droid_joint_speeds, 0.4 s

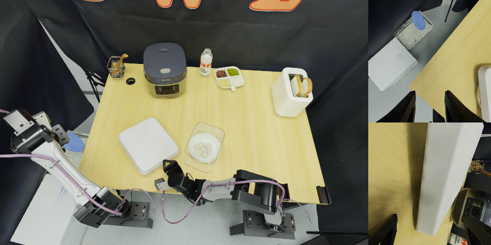R joints 77 116 55 26 31 -72, 193 140 59, 66 57 -49, 36 34 87, 70. L joints 52 74 92 -78 6 11, 186 532 314, 39 34 -86, 64 -77 -1, 29. Camera -100 49 1009, 49 3 -87, 7 -100 0

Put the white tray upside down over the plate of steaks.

[0.10, -0.60, 0.11, -0.74, 0.09, 0.06, 0.22, 0.00, 0.00, 0.00, 0.00, 0.00, 0.00, 0.67]
